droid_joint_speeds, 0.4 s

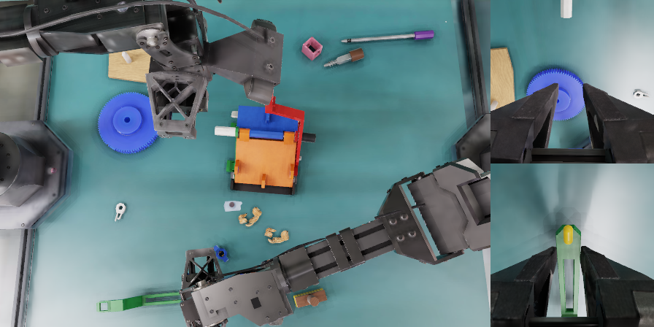R joints 23 55 -43 -2 69 -164, -217 108 26, -2 20 -98, -99 -11 0, 17. L joints 8 4 -1 2 87 13, 62 90 246, 0 -2 -100, -100 7 0, 17. Camera -156 -7 792, 22 4 -97, 0 -100 -5

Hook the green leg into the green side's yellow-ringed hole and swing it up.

[0.00, 0.00, -0.01, 0.00, 0.01, 0.00, 1.00, 0.00, 0.00, 0.00, 0.00, 0.00, 0.00, 0.78]
